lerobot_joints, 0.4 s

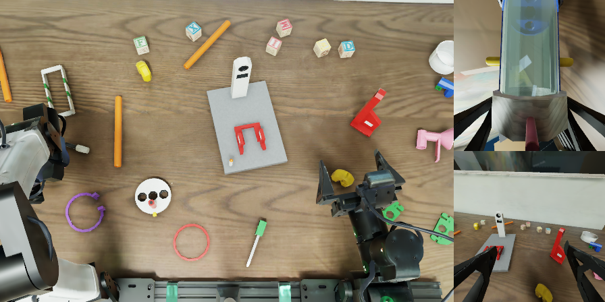R joints 2 1 2 -4 -7 -4, 242 -219 194, 99 16 -6, 17 -98 8, 101. L joints 18 95 51 -56 -63 -10, 177 469 124, -36 82 -44, 15 -41 -90, 94. Camera 40 33 856, 32 -3 -95, 0 -100 4
{"right_j1.pos": 1.9, "right_j2.pos": 1.2, "right_j3.pos": 1.6, "right_j4.pos": -3.6, "right_j5.pos": -7.4, "right_j6.pos": -4.4, "right_grip.pos": 100, "left_j1.pos": 18.2, "left_j2.pos": 95.4, "left_j3.pos": 51.0, "left_j4.pos": -56.0, "left_j5.pos": -63.0, "left_j6.pos": -9.8, "left_grip.pos": 93}

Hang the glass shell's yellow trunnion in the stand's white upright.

{"right_j1.pos": 1.9, "right_j2.pos": 1.1, "right_j3.pos": 1.6, "right_j4.pos": -3.6, "right_j5.pos": -7.4, "right_j6.pos": -4.4, "right_grip.pos": 100, "left_j1.pos": 18.1, "left_j2.pos": 95.2, "left_j3.pos": 51.7, "left_j4.pos": -56.4, "left_j5.pos": -64.9, "left_j6.pos": -11.9, "left_grip.pos": 53}
